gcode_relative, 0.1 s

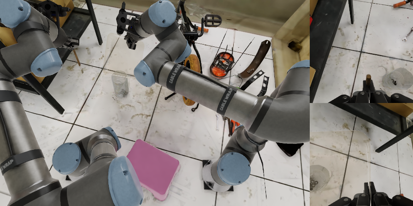R 495 135 382, 44 50 -75, 88 -6 47, 5. L 400 345 409, 49 -1 -87, 0 -100 1, 5. Camera -137 -13 978, 47 1 -88, 6 -100 2

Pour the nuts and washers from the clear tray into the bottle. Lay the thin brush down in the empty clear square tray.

T1 G91 G1 X-19.1 Y-17.2 Z-58.7 A-6.0 B4.7 C1.9 S0.2
T2 G91 G1 X0.0 Y0.0 Z0.0 A0.0 B0.0 C0.0 S0.0
